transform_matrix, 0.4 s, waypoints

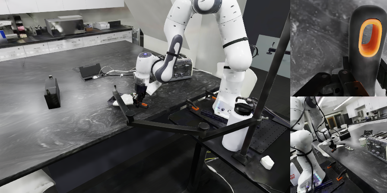R 384 -366 55, 5 -12 -99, 91 42 -1, 34. Camera 941 449 710, -51 -69 -52, -80 60 0
matrix: -0.422 0.905 0.049 0.384 0.897 0.424 -0.123 -0.366 -0.132 -0.008 -0.991 0.055; gripper: 0.034

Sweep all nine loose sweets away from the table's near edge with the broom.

matrix: -0.424 0.903 0.069 0.397 0.890 0.430 -0.150 -0.369 -0.165 -0.002 -0.986 0.030; gripper: 0.000
